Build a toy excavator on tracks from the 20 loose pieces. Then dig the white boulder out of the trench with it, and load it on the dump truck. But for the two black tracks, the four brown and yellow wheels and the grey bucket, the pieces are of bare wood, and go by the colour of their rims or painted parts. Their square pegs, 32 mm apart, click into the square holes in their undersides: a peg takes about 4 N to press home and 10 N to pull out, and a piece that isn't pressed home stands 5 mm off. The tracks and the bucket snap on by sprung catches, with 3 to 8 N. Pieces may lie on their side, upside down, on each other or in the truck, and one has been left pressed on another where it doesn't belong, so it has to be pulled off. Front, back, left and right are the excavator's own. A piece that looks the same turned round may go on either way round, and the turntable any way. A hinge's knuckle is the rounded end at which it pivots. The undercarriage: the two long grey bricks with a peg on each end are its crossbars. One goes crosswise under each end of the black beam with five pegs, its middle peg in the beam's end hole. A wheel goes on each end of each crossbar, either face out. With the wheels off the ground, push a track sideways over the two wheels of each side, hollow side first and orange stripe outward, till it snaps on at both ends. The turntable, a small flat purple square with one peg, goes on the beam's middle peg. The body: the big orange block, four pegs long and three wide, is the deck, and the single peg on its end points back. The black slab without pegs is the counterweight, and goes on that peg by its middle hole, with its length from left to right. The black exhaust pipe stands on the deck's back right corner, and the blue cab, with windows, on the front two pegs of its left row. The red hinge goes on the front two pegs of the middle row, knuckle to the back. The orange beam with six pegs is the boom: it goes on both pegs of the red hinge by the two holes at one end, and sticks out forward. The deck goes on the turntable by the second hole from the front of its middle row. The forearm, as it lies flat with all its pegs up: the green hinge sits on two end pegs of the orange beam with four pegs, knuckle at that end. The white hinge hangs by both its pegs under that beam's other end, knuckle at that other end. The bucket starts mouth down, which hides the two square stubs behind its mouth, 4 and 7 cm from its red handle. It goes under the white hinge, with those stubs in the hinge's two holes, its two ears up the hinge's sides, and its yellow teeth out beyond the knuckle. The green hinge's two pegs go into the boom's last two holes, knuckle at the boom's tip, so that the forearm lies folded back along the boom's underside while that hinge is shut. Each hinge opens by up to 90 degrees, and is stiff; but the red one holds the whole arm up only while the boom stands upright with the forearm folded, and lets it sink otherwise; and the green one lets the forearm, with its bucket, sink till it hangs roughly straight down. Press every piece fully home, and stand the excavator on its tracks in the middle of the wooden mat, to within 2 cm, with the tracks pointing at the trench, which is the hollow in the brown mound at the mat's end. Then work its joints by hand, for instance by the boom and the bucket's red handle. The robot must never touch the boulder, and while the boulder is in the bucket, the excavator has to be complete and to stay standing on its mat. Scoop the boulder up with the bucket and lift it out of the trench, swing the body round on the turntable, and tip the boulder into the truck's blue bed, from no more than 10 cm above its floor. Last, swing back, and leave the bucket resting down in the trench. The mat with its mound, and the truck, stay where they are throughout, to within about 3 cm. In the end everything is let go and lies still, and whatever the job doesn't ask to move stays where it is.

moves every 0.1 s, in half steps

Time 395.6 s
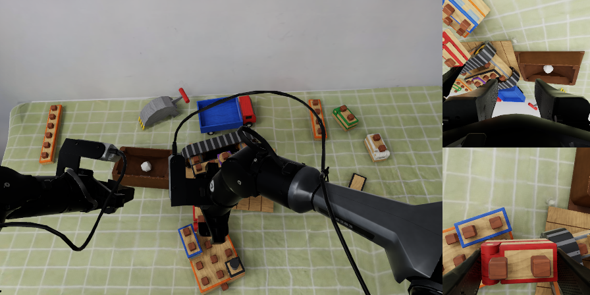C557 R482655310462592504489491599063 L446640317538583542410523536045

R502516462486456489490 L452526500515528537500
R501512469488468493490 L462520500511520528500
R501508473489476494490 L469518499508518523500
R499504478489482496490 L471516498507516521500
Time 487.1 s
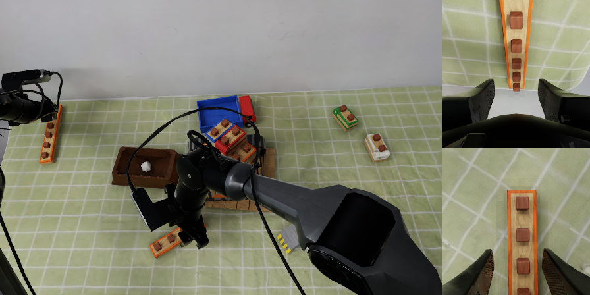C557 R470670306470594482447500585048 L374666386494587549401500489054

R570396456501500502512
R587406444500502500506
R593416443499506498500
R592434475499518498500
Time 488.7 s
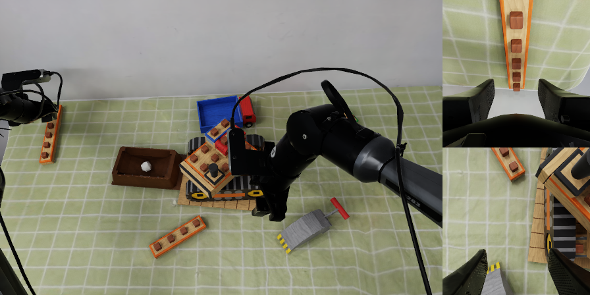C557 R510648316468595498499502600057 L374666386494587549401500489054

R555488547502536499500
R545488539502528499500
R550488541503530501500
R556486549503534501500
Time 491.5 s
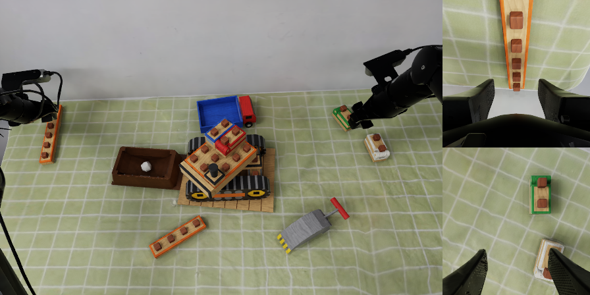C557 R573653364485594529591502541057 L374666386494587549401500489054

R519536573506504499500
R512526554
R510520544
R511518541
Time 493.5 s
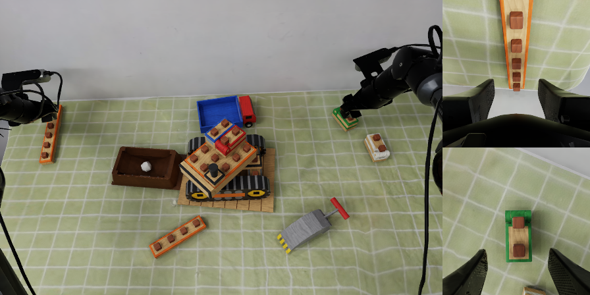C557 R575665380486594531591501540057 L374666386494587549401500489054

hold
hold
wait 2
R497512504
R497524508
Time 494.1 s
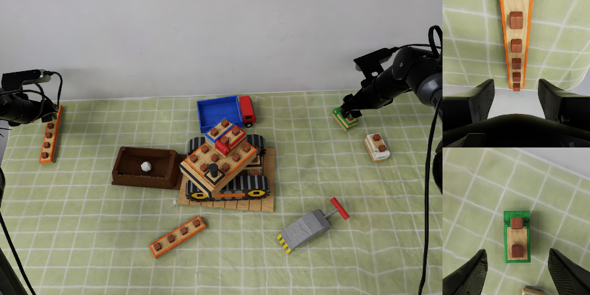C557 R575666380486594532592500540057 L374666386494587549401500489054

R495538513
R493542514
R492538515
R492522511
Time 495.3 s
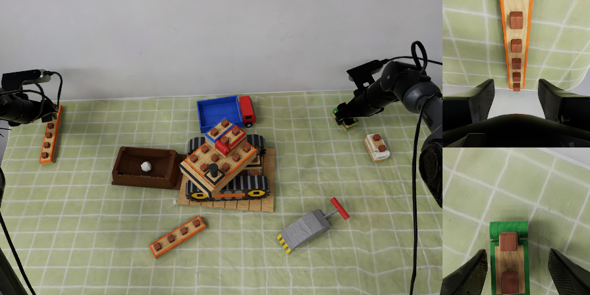C557 R576677384487594531592500539057 L374666386494587549401500489054

R489508505
R490502502
R492498502
R491498500
R489498501
R489498501
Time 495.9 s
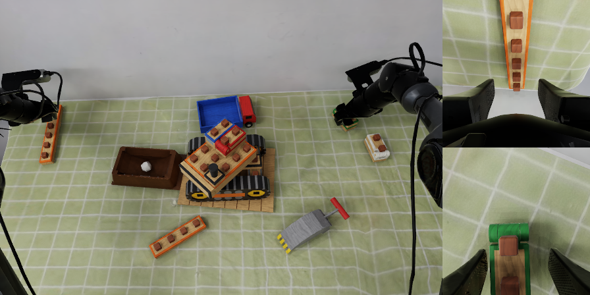C557 R576678384487594532592500539057 L374666386494587549401500489054

R491498500
R496498500
hold
hold
hold
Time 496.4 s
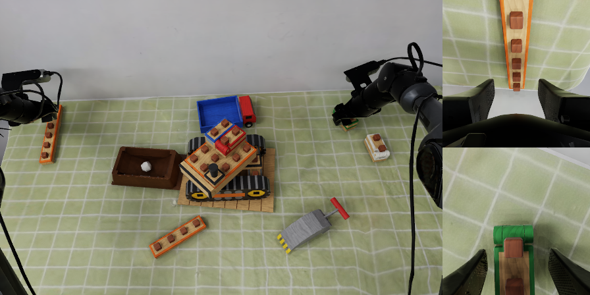C557 R575678384486594531592500540057 L374666386494587549401500489054

R500498500500500500461
R500498500500500500461
R500500500500500500476
R500500500500500500488
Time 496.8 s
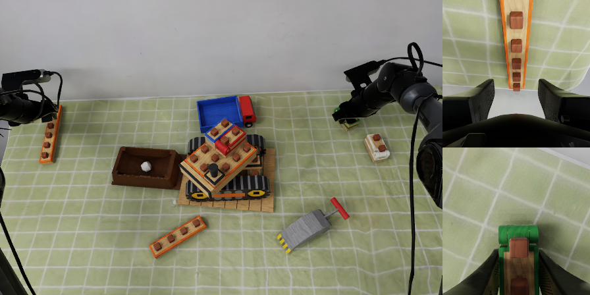C557 R575678384486594532592500540031 L374666386494587549401500489054

R500500500500500500488
R500500500500500500488
R499482498
R501466497
R485444483498502501490
R471426467496502500490
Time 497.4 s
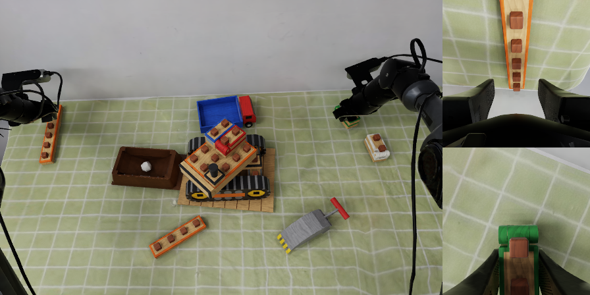C557 R574676384486594531592501539031 L374666386494587549401500489054

R458428449494504501490
R453444433491504500490
R455458428489506501490
R461464426488506499490
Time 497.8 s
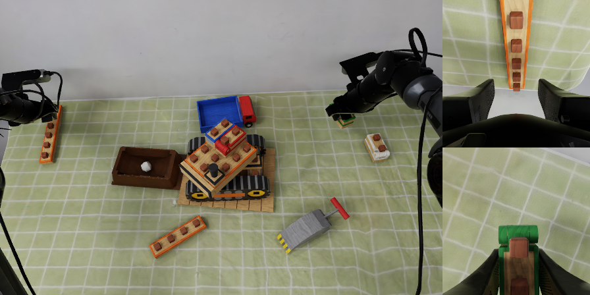C557 R565663375485594530593503536031 L374666386494587549401500489054

R464464424488508499490
R466466423490506498490
R465470419491508500490
R464474418490508498490
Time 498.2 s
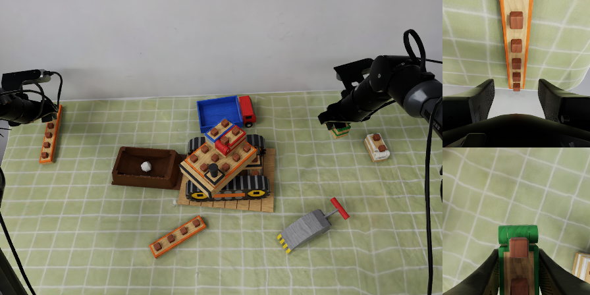C557 R558657363486595526595505532031 L374666386494587549401500489054

R463478420490508498490
R461482421490510498490
R460486419488510497490
R459488417488512497490
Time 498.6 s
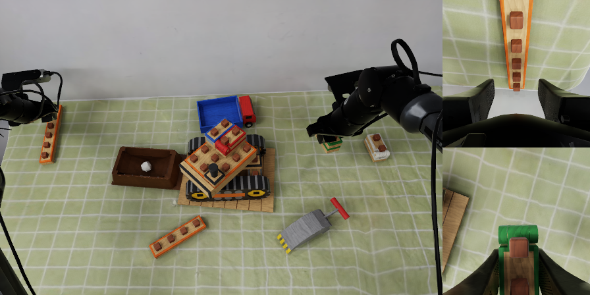C557 R550654351487596523596507527031 L374666386494587549401500489054

R459492417488514497490
R459496417489514494490
R458498420489516494490
R458500420489516492490
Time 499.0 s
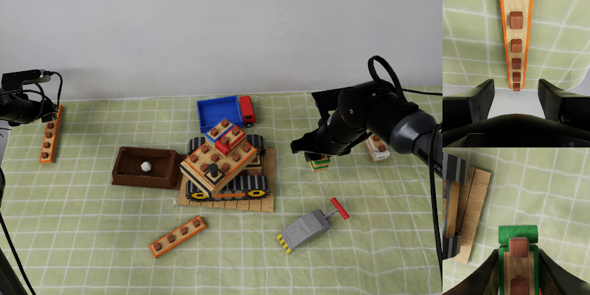C557 R542652339489598519598507519031 L374666386494587549401500489054

R459500422489518492490
R463502425491520491490
R463502425493522490490
R463504425495524489490
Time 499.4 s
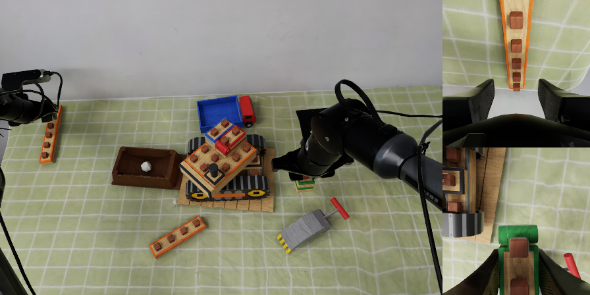C557 R532652327494598517600505508031 L374666386494587549401500489054

R470504437497520488490
R469504439499522489490
R466506436501524488490
R478506453501520488490
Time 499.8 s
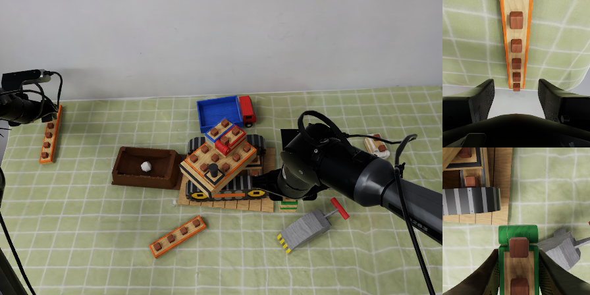C557 R524652317499598518600502496031 L374666386494587549401500489054

R471508456504520489490
R462512456507522488490
R473512466507520490490
R465522477507518490490
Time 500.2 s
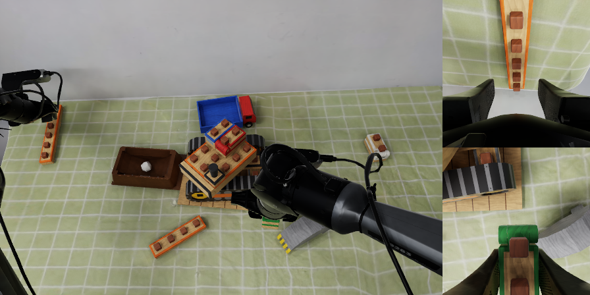C557 R516653311503598521599500486031 L374666386494587549401500489054

R453528484509518491490
R448530487511518490490
R441536492510516493490
R441540501510514493490
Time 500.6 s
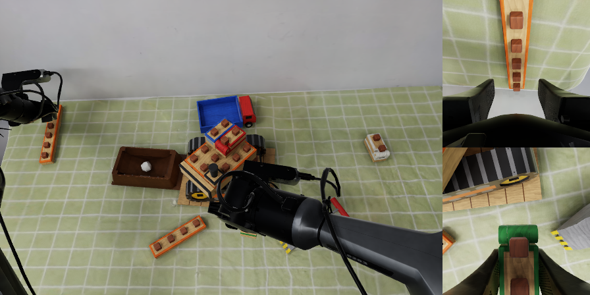C557 R506658308506597525597500477031 L374666386494587549401500489054

R438544505508512494490
R437548503509510496490
R439550502509508496490
R445546501510506498490
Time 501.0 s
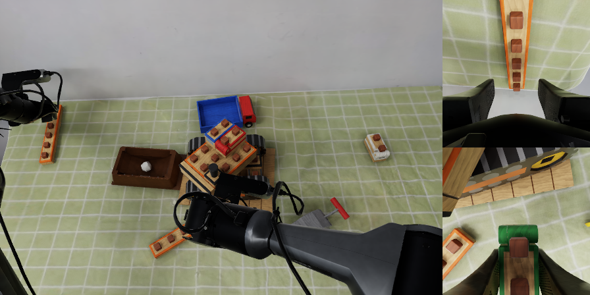C557 R495666307509596528596499472031 L374666386494587549401500489054

R460536503508504498490
R471534505508502498490
R480532505505502497490
R485532505505502497490
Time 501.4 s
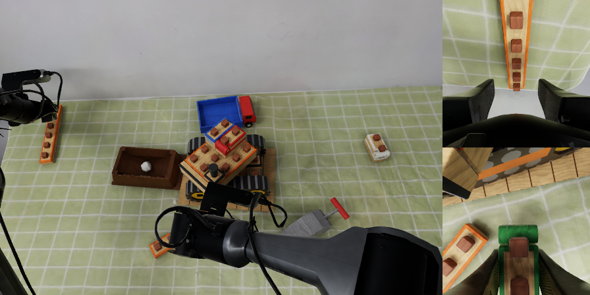C557 R490671307510595530595500469031 L374666386494587549401500489054

R486528504
R492522506
R496518506
R501518506
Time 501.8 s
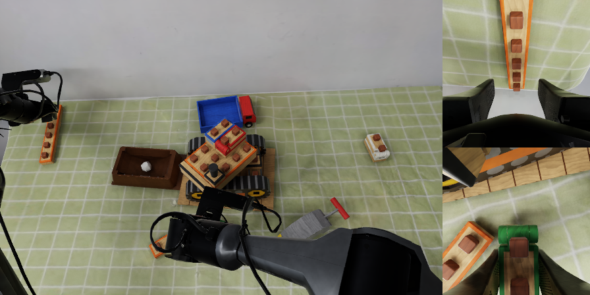C557 R488675307509595531595501469031 L374666386494587549401500489054

R501520506
R503524505
R506524504
R506518504
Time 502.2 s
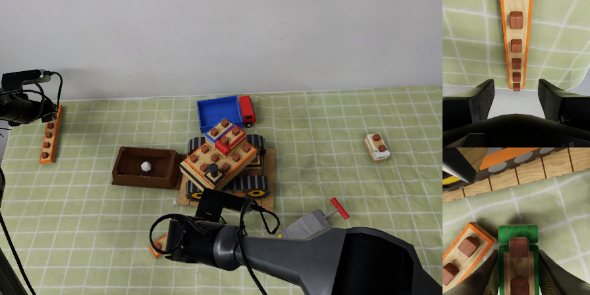C557 R487677307508595531595502469031 L374666386494587549401500489054

R510514502502498495490
R510510502502498495490
R510510502502498495490
R510510502502498495490
R510508502502498495490
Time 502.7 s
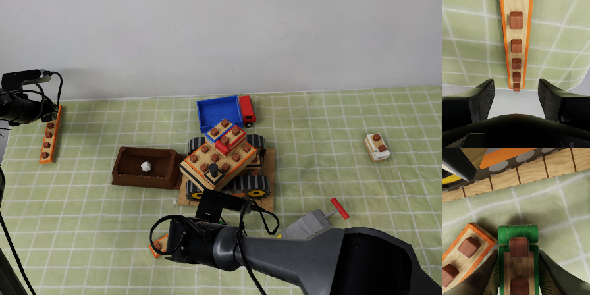C557 R487677307508594532595502469031 L374666386494587549401500489054

R510508502
R507506501
R504504500
R503502501
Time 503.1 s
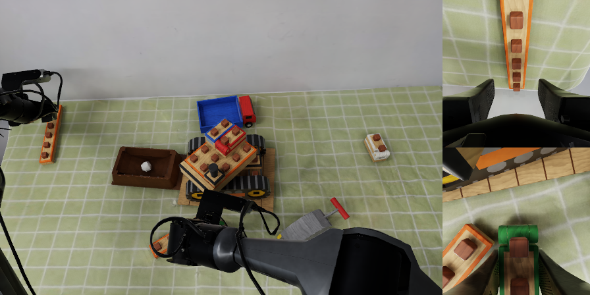C557 R487678307509594533595501470031 L374666386494587549401500489054

hold
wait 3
R502502499499500498514
R501502497499500498507
hold
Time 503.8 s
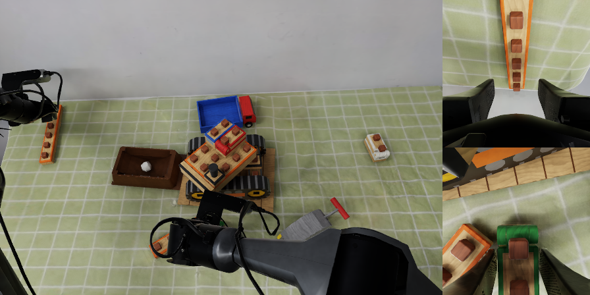C557 R488679307510594532595500470039 L374666386494587549401500489054

hold
R500496500
R500496500
hold
R497478495
R495460489
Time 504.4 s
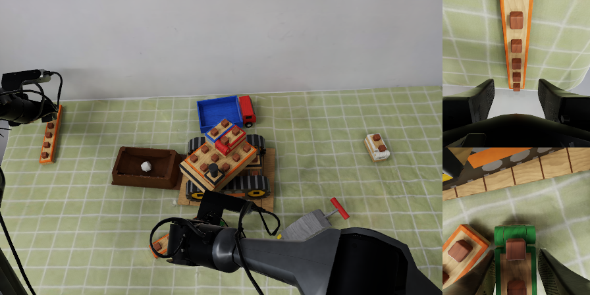C557 R488678307511594532595499469038 L374666386494587549401500489054

R510436493498500501500
R525418497496496502500
R549428510494494501520
R568446519491494500520
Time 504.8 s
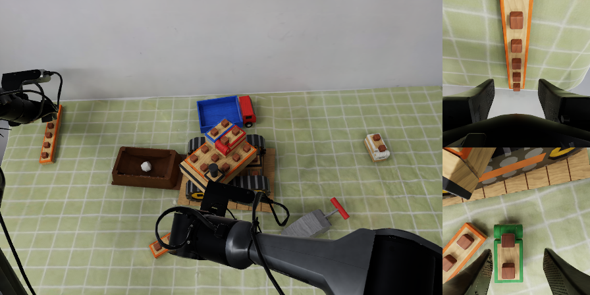C557 R493667307510595530596499471052 L374666386494587549401500489054

R580464525489494496510
R556476516492494497500
R555480518493494499500
R562480524491492500500
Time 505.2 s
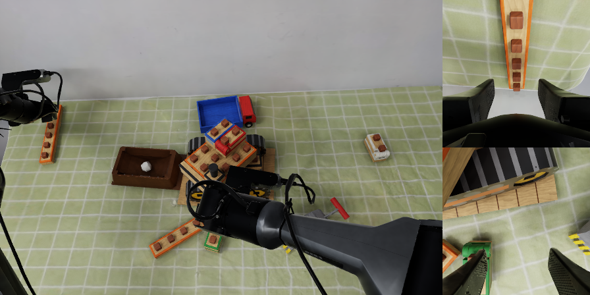C557 R504664311512596526596495474057 L374666386494587549401500489054

R573478530489490501500
R549484524494492501500
R546486527495492503500
R553488533493490503500
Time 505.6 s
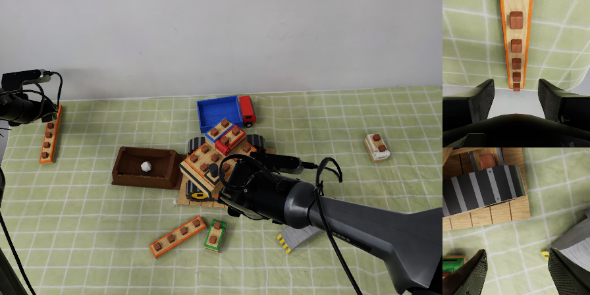C557 R514662315513597521597492478057 L374666386494587549401500489054

R565486540491488504500
R546488532494490505500
R544490532496490506500
R551492538496488506500
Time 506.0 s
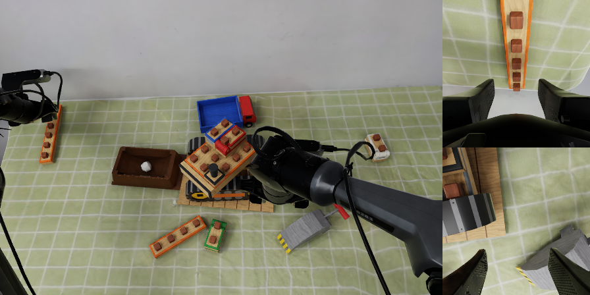C557 R523661320513598516598490481057 L374666386494587549401500489054

R561490545494486507500
R543490535497488508500
R543490535500488509500
R550490541500488509500
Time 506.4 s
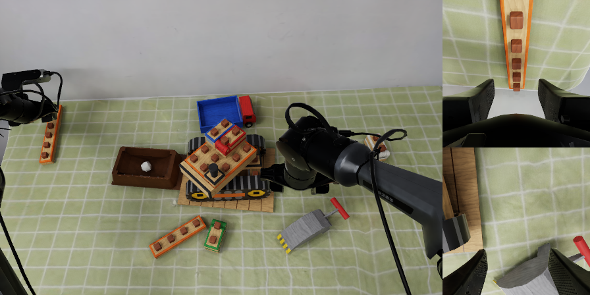C557 R534661326510599512599491488057 L374666386494587549401500489054

R561490546500486509500
R544490537502490508500
R542488538503490507500
R549486543504488509500
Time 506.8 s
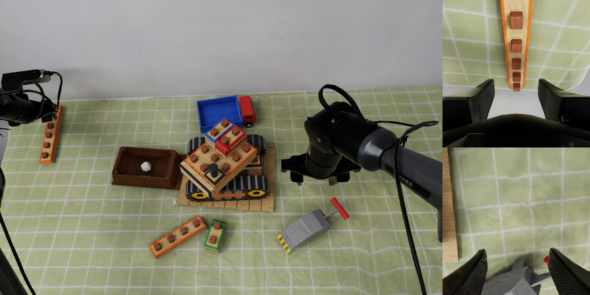C557 R544661330508599509600493493057 L374666386494587549401500489054

R561486551505486511500
R544488543506490508500
R544490543508490507500
R552494546508490507500
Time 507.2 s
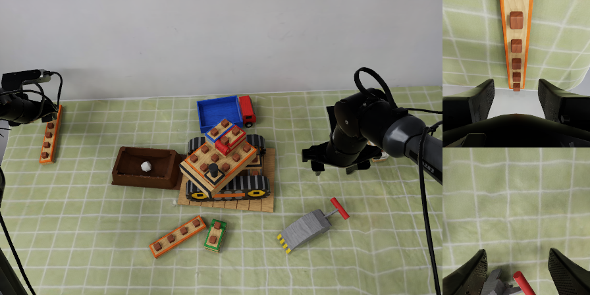C557 R554660335504600509600496499057 L374666386494587549401500489054

R564496552508486507500
R546496542507490506500
R545498545509490505500
R554500550509490505500
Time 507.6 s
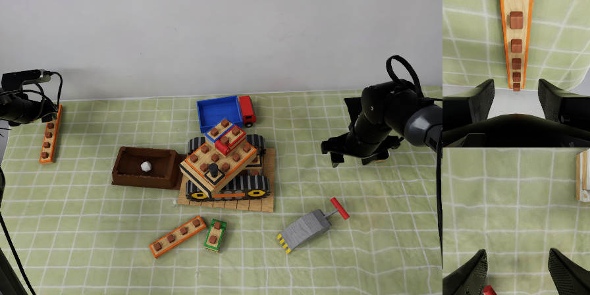C557 R563660341501600510600498504057 L374666386494587549401500489054

R566502555511490504500
R547500544509492505500
R544504548510492502500
R550508556511492504500
